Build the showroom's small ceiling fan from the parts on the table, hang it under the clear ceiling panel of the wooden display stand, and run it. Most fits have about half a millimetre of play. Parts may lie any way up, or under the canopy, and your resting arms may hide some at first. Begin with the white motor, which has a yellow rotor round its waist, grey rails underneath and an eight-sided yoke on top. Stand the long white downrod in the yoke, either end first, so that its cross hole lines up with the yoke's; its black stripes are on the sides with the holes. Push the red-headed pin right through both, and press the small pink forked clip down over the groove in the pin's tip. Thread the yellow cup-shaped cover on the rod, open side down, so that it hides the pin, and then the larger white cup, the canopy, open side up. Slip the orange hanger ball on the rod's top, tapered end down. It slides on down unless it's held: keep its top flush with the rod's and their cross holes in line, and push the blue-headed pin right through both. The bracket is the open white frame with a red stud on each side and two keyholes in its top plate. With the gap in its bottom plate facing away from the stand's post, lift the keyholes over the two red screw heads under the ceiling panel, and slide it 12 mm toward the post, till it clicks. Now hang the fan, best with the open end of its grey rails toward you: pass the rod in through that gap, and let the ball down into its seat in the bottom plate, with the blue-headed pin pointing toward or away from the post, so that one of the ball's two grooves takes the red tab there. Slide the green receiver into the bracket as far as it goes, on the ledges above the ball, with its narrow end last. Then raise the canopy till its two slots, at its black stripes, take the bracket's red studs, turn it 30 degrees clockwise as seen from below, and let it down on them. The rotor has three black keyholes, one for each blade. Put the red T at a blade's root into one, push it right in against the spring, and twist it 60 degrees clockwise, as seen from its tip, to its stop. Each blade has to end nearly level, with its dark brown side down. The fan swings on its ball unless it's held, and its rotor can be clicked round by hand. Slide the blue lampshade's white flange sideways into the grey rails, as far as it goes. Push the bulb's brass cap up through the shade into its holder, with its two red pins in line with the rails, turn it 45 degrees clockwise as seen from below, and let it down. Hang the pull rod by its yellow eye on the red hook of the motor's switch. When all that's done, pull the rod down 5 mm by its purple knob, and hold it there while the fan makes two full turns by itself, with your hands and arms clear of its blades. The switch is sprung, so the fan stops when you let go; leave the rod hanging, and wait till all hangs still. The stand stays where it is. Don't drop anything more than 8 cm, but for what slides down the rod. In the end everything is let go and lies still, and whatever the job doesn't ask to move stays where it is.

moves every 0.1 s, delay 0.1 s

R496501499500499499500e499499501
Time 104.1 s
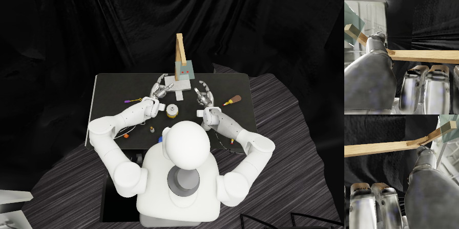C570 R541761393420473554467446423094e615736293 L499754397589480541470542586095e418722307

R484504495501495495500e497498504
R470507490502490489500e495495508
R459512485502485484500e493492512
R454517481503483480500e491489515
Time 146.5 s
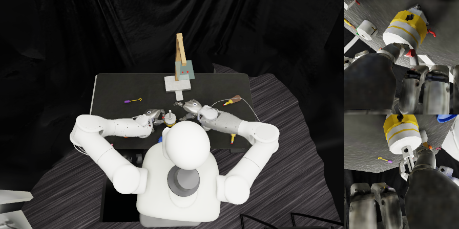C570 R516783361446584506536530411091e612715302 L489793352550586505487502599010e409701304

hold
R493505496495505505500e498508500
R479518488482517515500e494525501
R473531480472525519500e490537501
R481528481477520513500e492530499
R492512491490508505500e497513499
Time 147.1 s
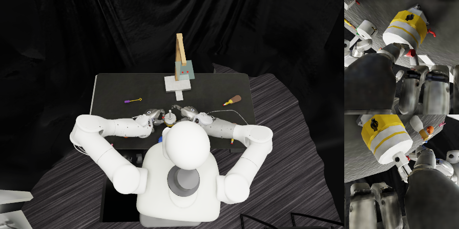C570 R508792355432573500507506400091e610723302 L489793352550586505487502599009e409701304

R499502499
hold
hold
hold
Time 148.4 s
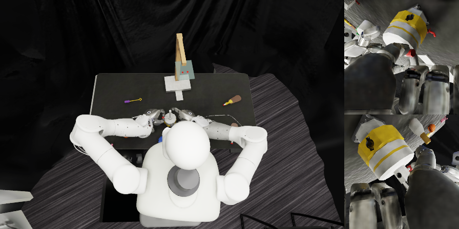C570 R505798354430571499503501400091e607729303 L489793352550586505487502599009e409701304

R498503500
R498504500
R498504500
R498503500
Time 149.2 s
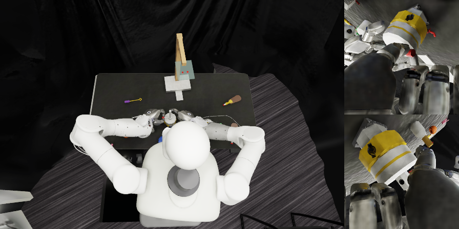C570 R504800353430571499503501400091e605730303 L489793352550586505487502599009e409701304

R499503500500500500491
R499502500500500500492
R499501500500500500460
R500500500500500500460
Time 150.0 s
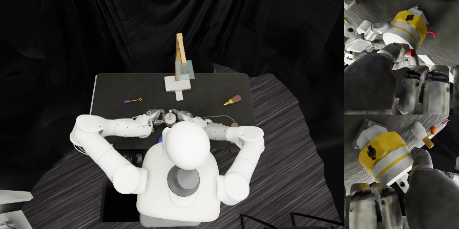C570 R503801353430571499503501400076e604731304 L489793352550586505487502599009e409701304

hold
hold
hold
L502500500
L505500500
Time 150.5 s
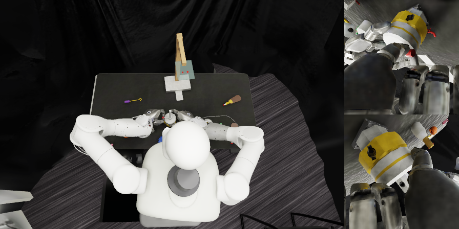C570 R503801353430571499503501400076e604731304 L489793352550586505487502599009e409701304

L505500500
L505500500
L504500500e508494507
L504500500e509493508
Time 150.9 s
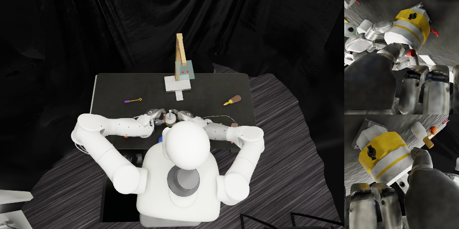C570 R503801353430571499503501400076e604731304 L491793352550586505487502599009e411701305

L505500500
L503500500
L503500500
L504500500e509494507
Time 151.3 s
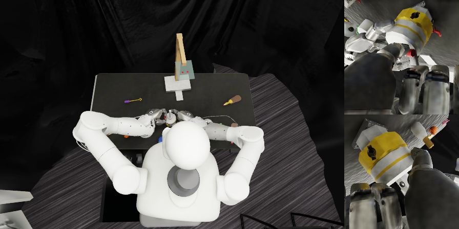C570 R503801354430571499503501400076e604731304 L493793353550586505487502599009e413699307

L504500499e510493508
L504500499
L504500500
L504500500
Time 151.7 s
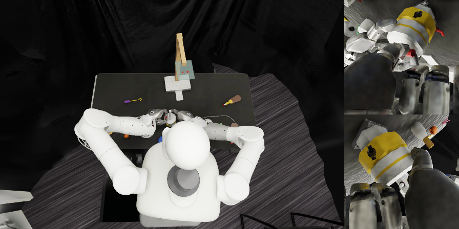C570 R503801354430571499503501400076e604731304 L494793353550586505487502599009e416697310

L504500499
L504500500e510494507
L504500500e511492507
L503500499
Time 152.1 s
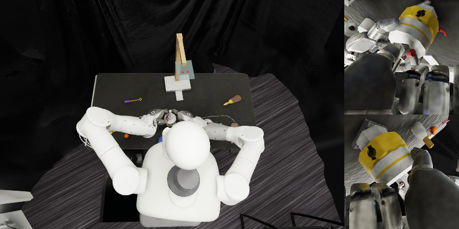C570 R503801354430571499503501400076e604731304 L496793353550586505486502599009e418696311

hold
hold
hold
R500500499500500500517 L501500500500500500521
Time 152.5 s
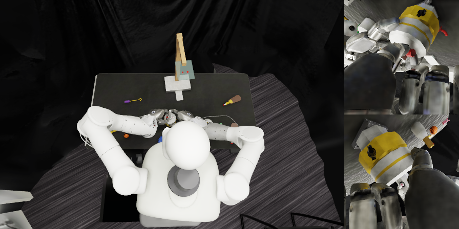C570 R503801354430571499503501400076e604731304 L496793353550586505486502599009e419695312

R500500499500500500517 L501500500500500500521
R500500500500500500514 L501500499500500500512
hold
hold
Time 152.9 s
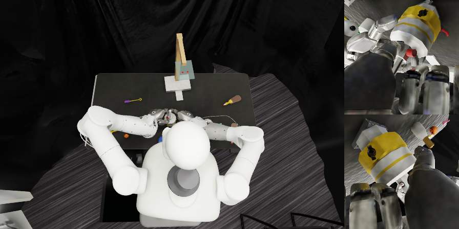C570 R503801354430571499503501400087e605731304 L496793352550586505487502599024e419695312

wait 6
R504496500
R508492500
R510490501
R506494500
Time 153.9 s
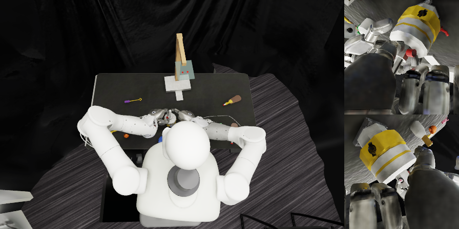C570 R505799354430571499503501400087e607730303 L496793352550586505486502599024e419696312

R506494500
R509491500
R511490501
R506494501
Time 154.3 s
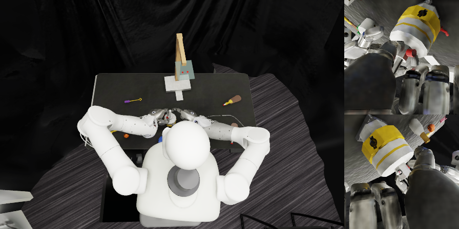C570 R509796354430571499503501400087e610727301 L496793353550586505486502599024e419696312

R502497500
R502498499
R502499500
hold
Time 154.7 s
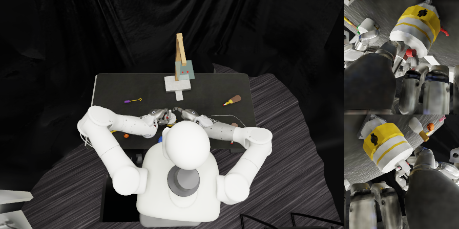C570 R510794354430571499502501400087e611726300 L496793353550586505486502599024e419695312

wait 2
L495495500
L491491500
L490490501
L490490500
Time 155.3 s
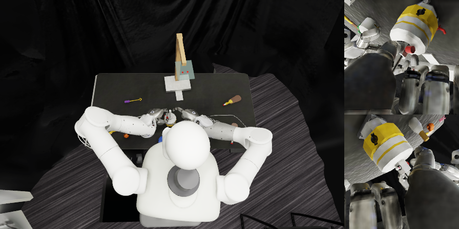C570 R510794354430571499503501400087e611726300 L494790352550586505486502599024e417693310

L491491500e497487496
L491491501e498486496
L492489501
L490490500
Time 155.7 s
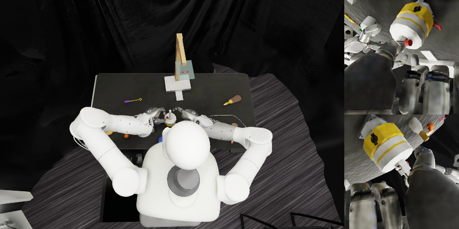C570 R510794354430571499503501400087e611726300 L490786352550586505486502599024e415689307

L490490500
L491491500
L492491501500501500527e497489494
L492491501500501500527e498488495
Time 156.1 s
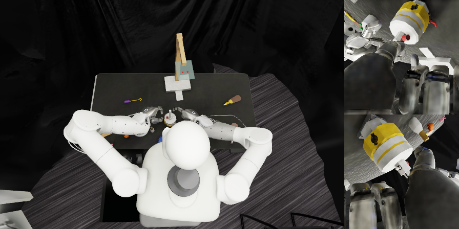C570 R510794354430571499503501400087e611726300 L486782352550586505486502599031e411686303

L496495500500500500512
hold
hold
hold
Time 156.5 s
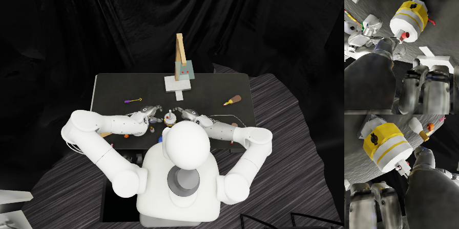C570 R510794354430571499503501400088e611726300 L484781352550587505487502599050e411684302

L501500500e499501500
L504500499500501498500e499504500
L508501498500502496500e497508500
L512500498501502495500e496513500
L515500498501502493500e495517499
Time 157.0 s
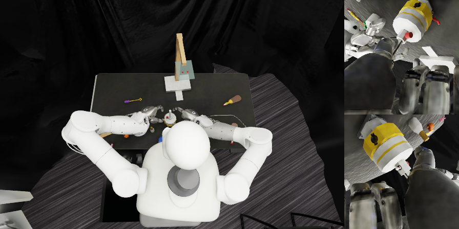C570 R510794354430571499503501400088e611726300 L487781351553584504489502599050e410686302

L516500498501502492500e493520498
L515499498502501491500e492523496
L514498499503501491500e491524494
L511498500503501491500e491525491
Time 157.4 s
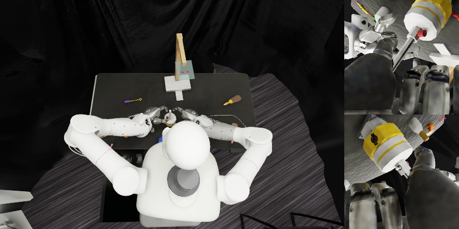C570 R510794354430571499503501400088e611726300 L494780351564577505492500600050e407695300

L506498502504500490500e489526488
L501498504505498491500e489526485
L495498505505497492500e488524482
L488498506506497493500e488522479
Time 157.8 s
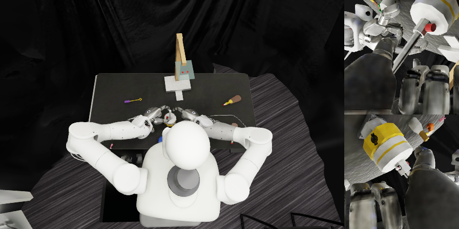C570 R510794354430571499503501400088e611726300 L496779352574567511490494599050e403706295

L481500507506496495500e488519477
L475502507507496497500e488516475
L469503506508496499500e488512474
L464504505507495501500e489508473
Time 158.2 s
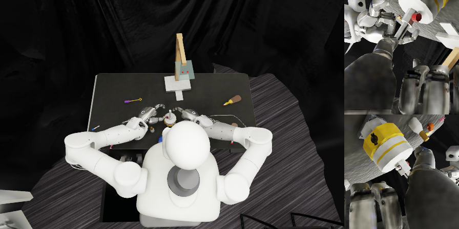C570 R510794354430571499503501400088e611726300 L487778356577560522484484597050e398714285

L460505503507496503500e489504473
L457507501508497505500e490501474
L456506499508497507500e491497475
L457505496507499509500e492493477
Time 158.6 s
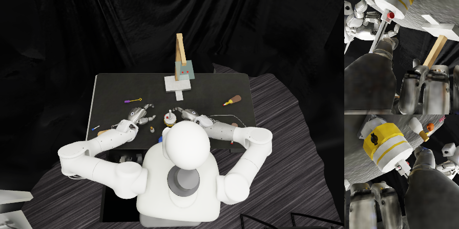C570 R510794354430571499503501400088e611726300 L470780357572560534480471594050e394715273

L458505495507500510500e493490480
L461505493506501511500e494489483
L464504492505503511500e495487486
L468504492504504511500e496486489
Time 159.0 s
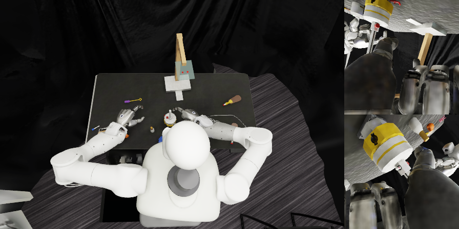C570 R510794354430571499503501400088e611726300 L452781354562567540487459590050e391711265

L472502493504504511500e497486492
L475502492504505511500e498487494
L480502492503506510500e498488496
L484502493502506509500e499489498
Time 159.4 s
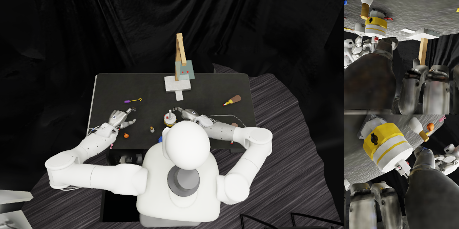C570 R510794354430571499503501400088e611726300 L441782351553575540501452588050e390705262

L487501495502505508500e499490499
L490501495501504506500e500492499
L492501496501504505500e500494500
L495501497501503504500e500496500
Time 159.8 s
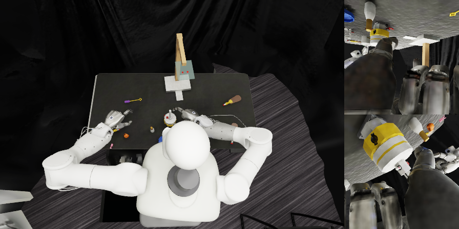C570 R510794354430571499503501400088e611726300 L435782348548579538512451586050e390701261

L497500499e500498500
Le500500500
hold
hold
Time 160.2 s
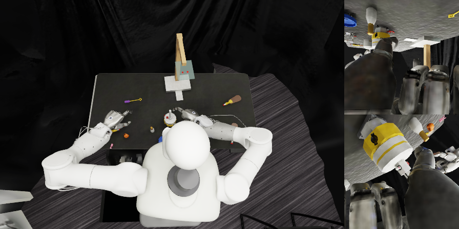C570 R510794354430571499503501400088e611726300 L434783348547580537515451586050e390700261

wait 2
L500502499499501501500e500500500
L499507495497502502500e500503498
L497514491495502502500e500506496
L494523484493503503500e499510493
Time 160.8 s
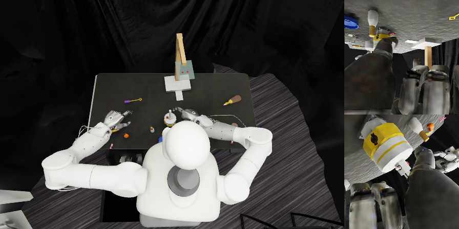C570 R510794354430571499503501400088e611726300 L434784346546582534518454587050e390701261

L490526480492503504500e499511491
L484529475490502505500e499510488
L478530471488501506500e499509484
L472529466487500506500e500507481
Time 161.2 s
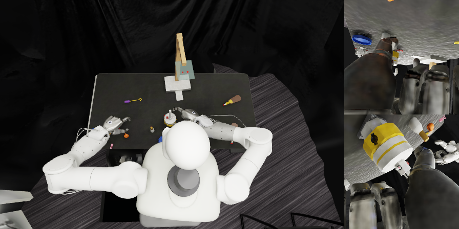C570 R510794354430571499503501400088e611726300 L428796337541589521524468592050e389705256

L466527463487500507500e500504480
L462524460486499508500e500501480
L461518461487498507500e501498480
L462514462488497507500e501496482
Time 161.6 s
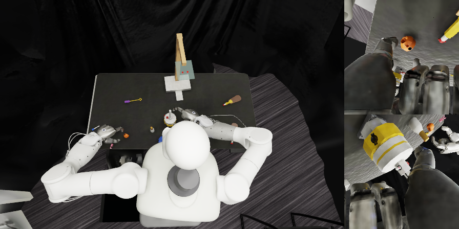C570 R510794354430571499503501400088e611726300 L414806321532595502525489596050e390706248

L466509468490497506500e501495484
L474505475492498504500e501496489
L485502485496499503500e501497493
L495501494e500498497
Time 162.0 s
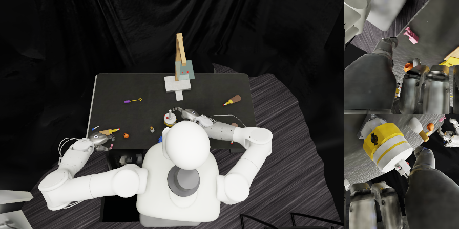C570 R510794354430571499503501400088e611726300 L401809309525596490522504597050e390705242

hold
hold
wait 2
L500506500500499500500
L500512500499498500500
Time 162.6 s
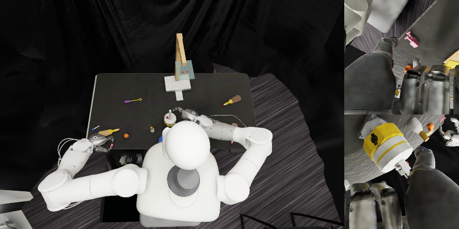C570 R510794354430571499503501400088e611726300 L401810308524597490522505597050e390705242

L500512501
L500506501
L500505501501499500500
L500509501e499498516
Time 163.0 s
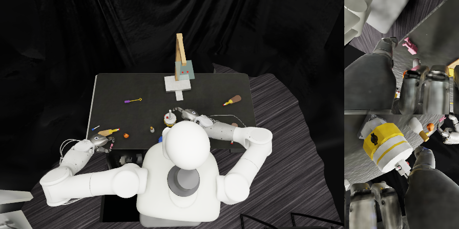C570 R510794354430571499503501400088e611726300 L401814307524596489520506598050e390705246

L500505502e499495517
L499501502500501500491
L499503500500500500491
L500502501500500500488
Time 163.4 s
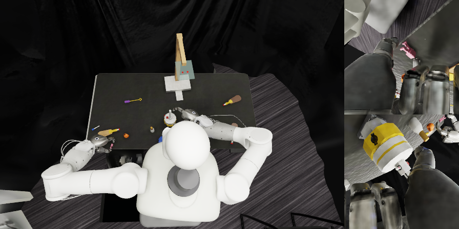C570 R510794354430571499503501400088e611726300 L401817308524596490520505598046e389705250

L500502500500500500492
L500501500500500500465
L500500500500500500468e500498504
L500500499500500500477
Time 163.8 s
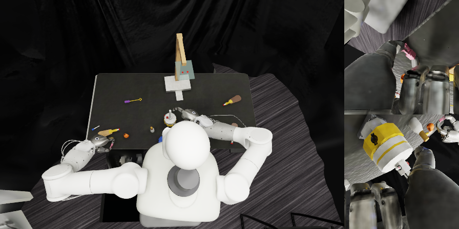C570 R510794354430571499503501400088e611726300 L401817308524596490520505598028e390706250

L500500499500500500477
L500501500500500500477
L500495500
L500488500
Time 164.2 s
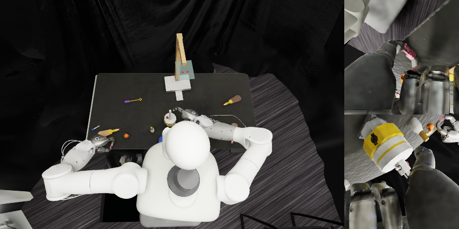C570 R510794354430571499503501400088e611726300 L401817308525596490520505598028e389705250

L500487499
L500488496
L500488497
L500489498
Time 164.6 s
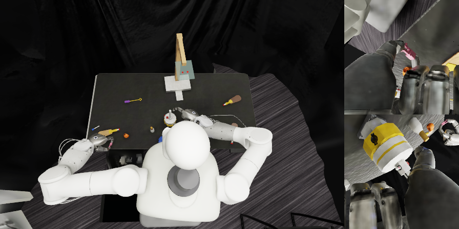C570 R510794354430571499503501400088e611726300 L400811308524597490520505598028e390702247

L501494499e502506484
Le501506491
hold
hold
